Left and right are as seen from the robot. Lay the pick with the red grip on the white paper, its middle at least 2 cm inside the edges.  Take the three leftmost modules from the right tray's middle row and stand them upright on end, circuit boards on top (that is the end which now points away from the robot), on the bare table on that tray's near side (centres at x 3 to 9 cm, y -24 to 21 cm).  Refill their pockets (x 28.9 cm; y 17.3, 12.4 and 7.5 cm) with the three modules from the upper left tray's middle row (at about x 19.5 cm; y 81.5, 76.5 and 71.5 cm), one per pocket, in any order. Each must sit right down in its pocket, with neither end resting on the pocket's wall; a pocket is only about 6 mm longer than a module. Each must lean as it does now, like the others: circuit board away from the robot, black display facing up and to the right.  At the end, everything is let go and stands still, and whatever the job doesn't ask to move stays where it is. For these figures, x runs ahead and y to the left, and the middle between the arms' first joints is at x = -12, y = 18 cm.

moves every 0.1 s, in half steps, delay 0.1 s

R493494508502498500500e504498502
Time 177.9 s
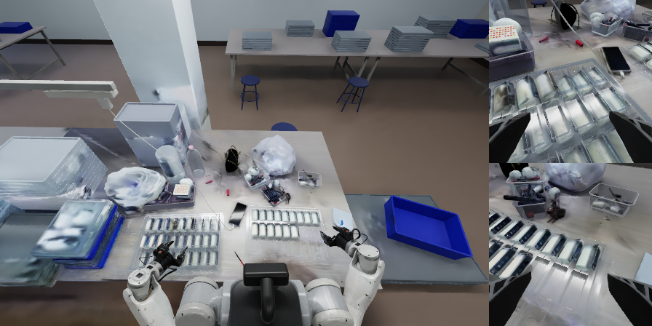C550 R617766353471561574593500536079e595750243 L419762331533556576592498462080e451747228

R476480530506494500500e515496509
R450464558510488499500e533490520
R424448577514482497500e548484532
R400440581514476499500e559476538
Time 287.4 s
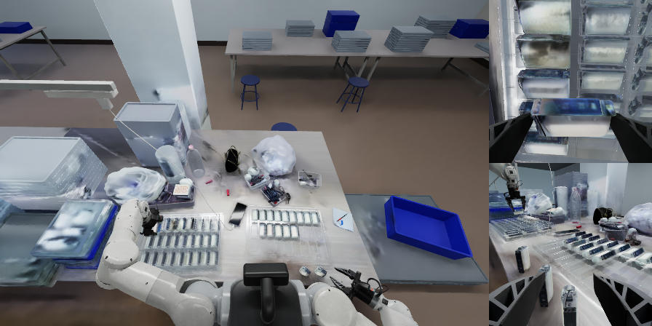C550 R612772301422516561562503578050e624703225 L382772360506600507504507400073e402670289

L681452551507504490490e521454516
L684450527502506494490e523452512
L679450499498506496490e525450510
L666452474496506500490e526450506
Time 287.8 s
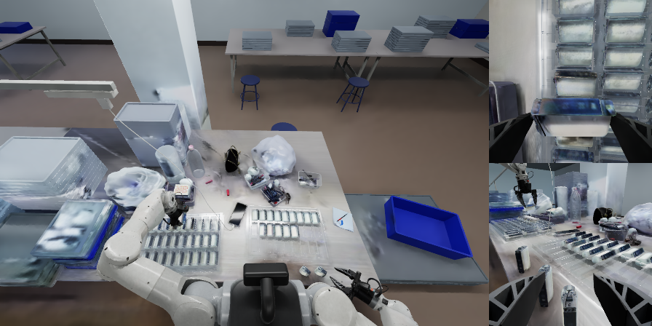C550 R612772301422516561562503578050e624703225 L418763369511599510504510401073e406662292

L644458450494506506490e526452502
L623466435493506508490e526454498
L598472427491506509490e524458496
L572480425491506511490e522464496
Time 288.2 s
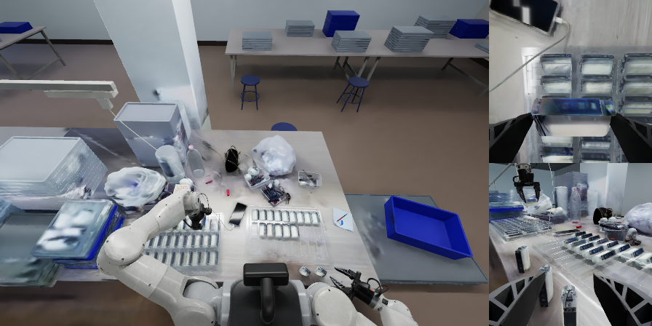C550 R612772301422516561562503578050e624703225 L444756360509599506501506400073e411653293

L551484434493504512490e518470495
L532490446495502510490e514476495
L516494467498502506490e510486497
L505498486e504494498
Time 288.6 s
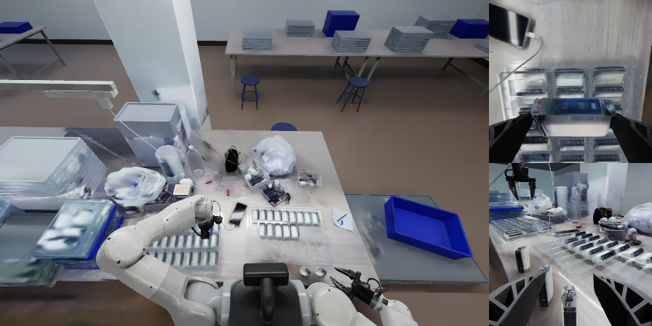C550 R612772301422516561562503578050e624703225 L455753346501600501498501400073e415647292

hold
hold
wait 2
L497502508500498502490e507496509
L500506530502496506490e526492532
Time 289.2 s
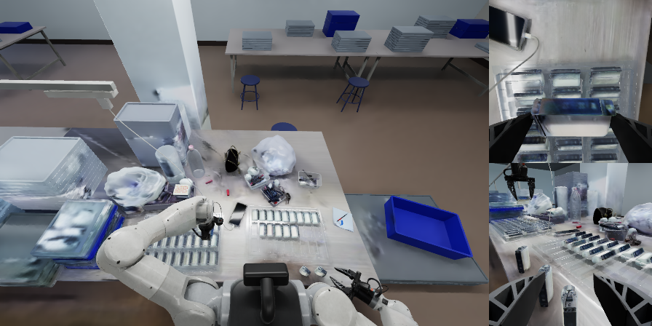C550 R612772301422516561562503578050e624703225 L456752345500600500498500400073e416646293

L510516561503494512490e551492564
L532528583503496514490e575500594
L567546593503500512490e598518611
L610566590503502508490e616540619
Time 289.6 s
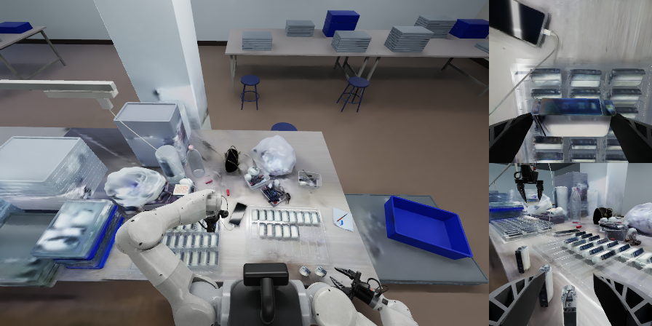C550 R612772301422516561562503578050e624703225 L459755356493600502501502400073e425645303

L653584569502506502490e626564613
L686598540498508496490e629584598
L700600505495508490490e623594575
L690592478493506485490e607590552
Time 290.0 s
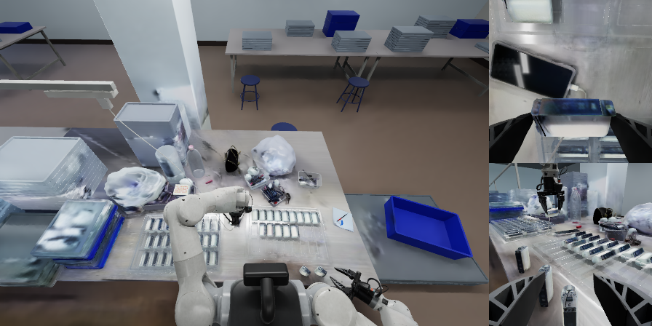C550 R612772301422516561562503578050e624703225 L493772371492600504498504400073e452658326

L655570465493504485490e582574530
L594542473495502492490e549548514
L537518489e520522505
L508504501
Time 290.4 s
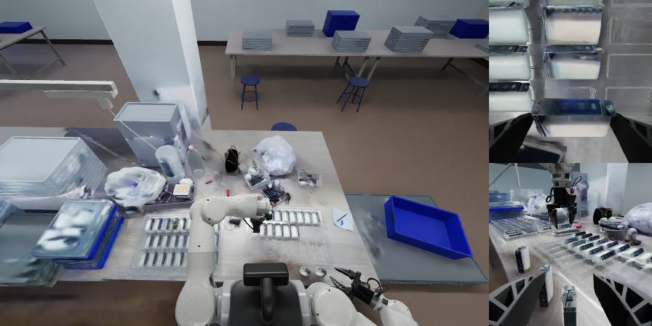C550 R612772301422516561562503578050e624703225 L519784365499600500495500400073e467670333

hold
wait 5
L500512500
L500522500
L498524498
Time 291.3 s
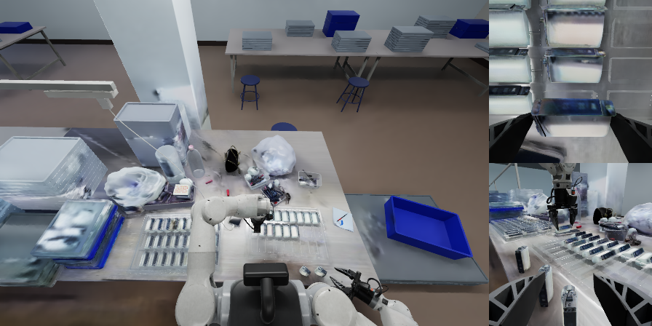C550 R612772301422516561562503578050e624703225 L520786366500600500496500400073e468672333

L496522500e526494498
L498520500e530490496
L492516505
L494514506
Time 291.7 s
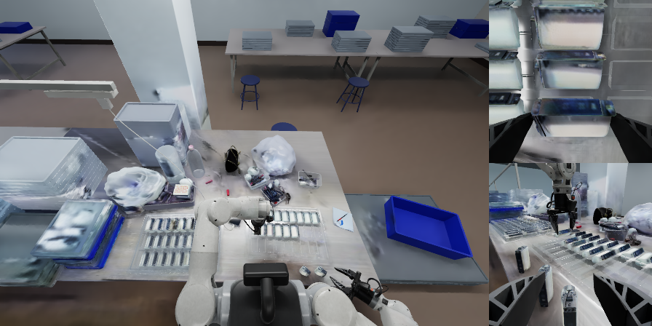C550 R612772301422516561562503578050e624703225 L520790365500600500496500400073e472672333

L498512502
L498512500e518494497
L496512502e522492496
L492510505
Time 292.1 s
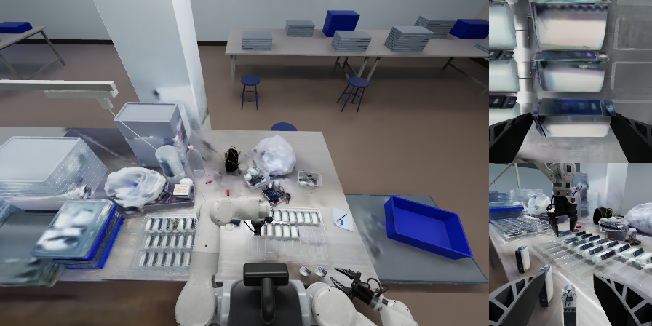C550 R612772301422516561562503578050e624703225 L520793365500600499496499400073e474673333

L494508506
L498508502
L498510502
L498508502e518494495
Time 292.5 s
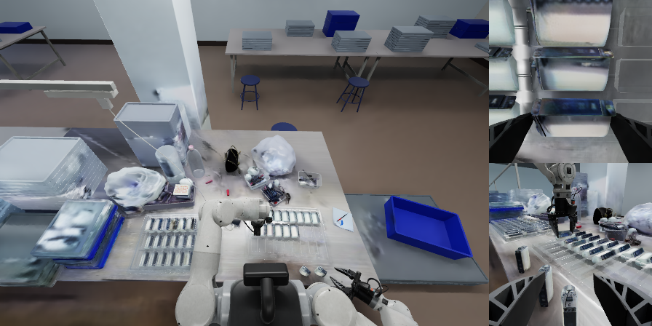C550 R612772301422516561562503578050e624703225 L520794365500600500496500400073e476673333

L496508502e520492495
L494504506
L494506506
L498508504
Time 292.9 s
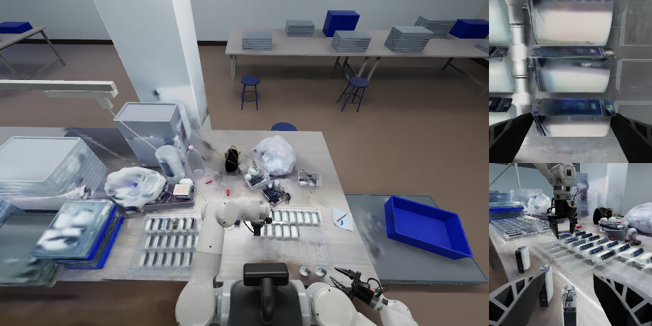C550 R612772301422516561562503578050e624703225 L520795365500600500496500400073e478673332

L498508502
L498508500
L496508502e514498497
L496508502e516498497
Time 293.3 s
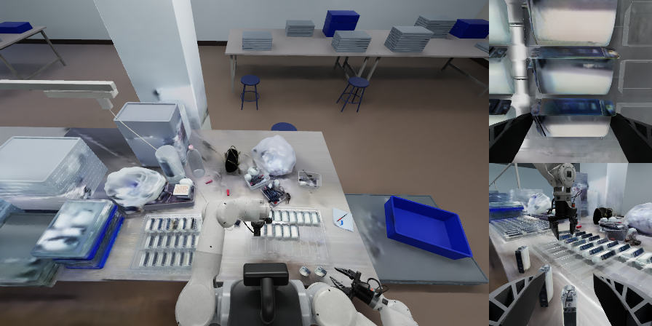C550 R612772301422516561562503578050e624703225 L520797365500600500496500400073e479674332

L498504502
hold
hold
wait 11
L500504502500500498514
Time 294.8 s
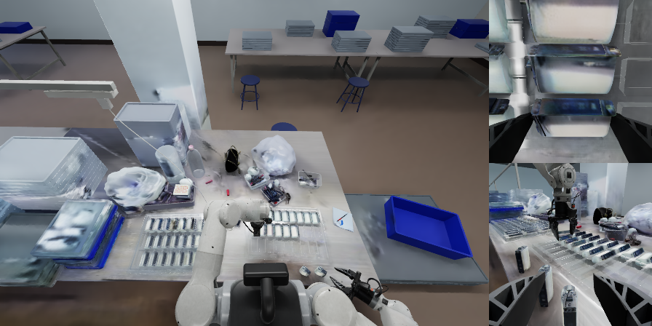C550 R612772301422516561562503578050e624703225 L520797365499600500496500400073e480673332

L500504502500500498508
L500502500500500500505
L496500502
hold
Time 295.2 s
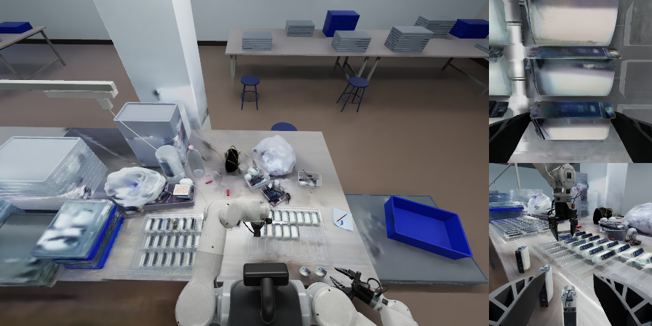C550 R612772301422516561562503578050e624703225 L520798365500600500496500400080e480673332

hold
L500488500
L500476500
L500470500
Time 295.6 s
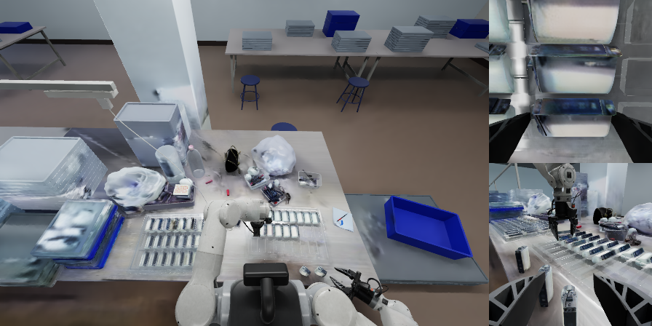C550 R612772301422516561562503578050e624703225 L520796366500600500496500400080e480672332

L502468498
L502468498
L502468498
L502468498
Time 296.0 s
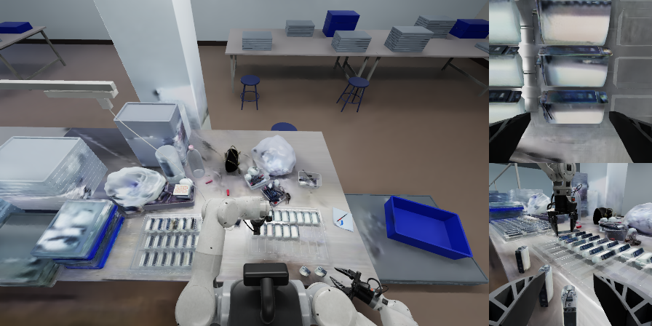C550 R612772301422516561562503578050e624703225 L519790366500600500496500400080e479668331

L502478498
L502478500
L500474498
L502468498
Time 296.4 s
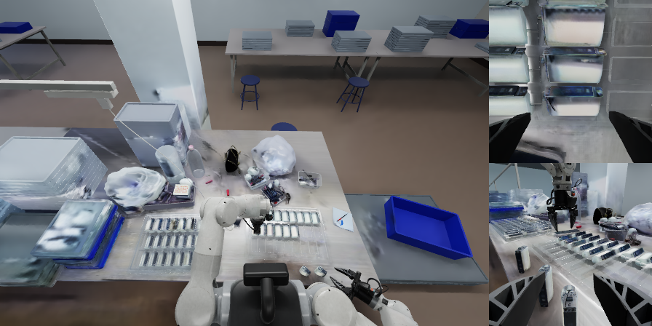C550 R612772301422516561562503578050e624703225 L519786366499600500496500400080e478664330

L502468498
L502468498
L502478498
L502490498
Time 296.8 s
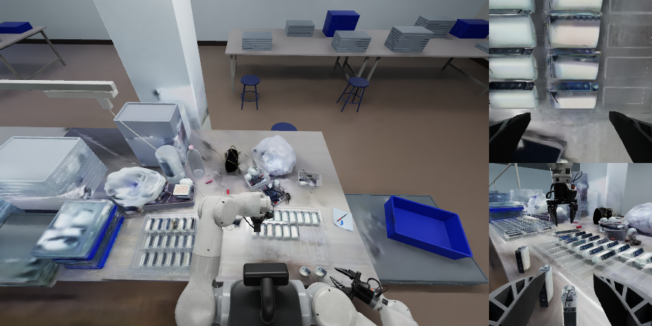C550 R612772301422516561562503578050e624703225 L519780366500600500496500400080e478660329

L502498496
hold
hold
hold
hold
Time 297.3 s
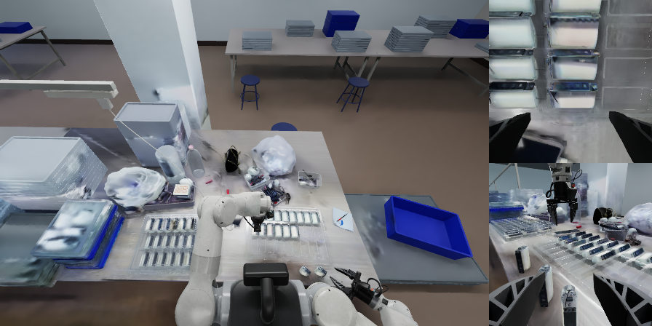C550 R612772301422516561562503578050e624703225 L520779366500600500496500400080e478659328

hold
hold
hold
hold
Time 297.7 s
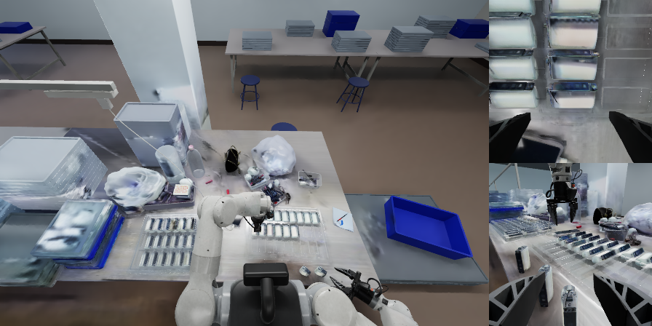C550 R612772301422516561562503578050e624703225 L520779366500600500496500400080e477659328

hold
hold
hold
hold
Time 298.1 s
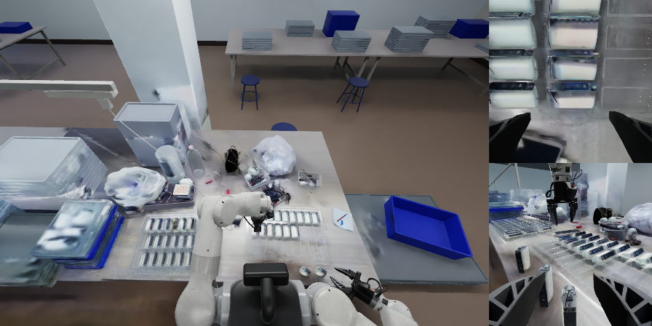C550 R612772301422516561562503578050e624703225 L520779366500600500496500400080e477659328

hold
hold
hold
hold
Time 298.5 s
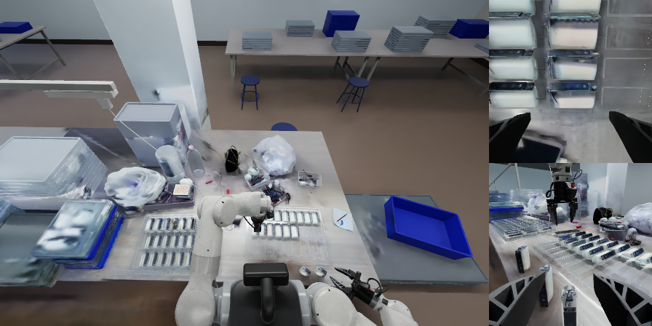C550 R612772301422516561562503578050e624703225 L520779366500600500496500400080e477659328

done
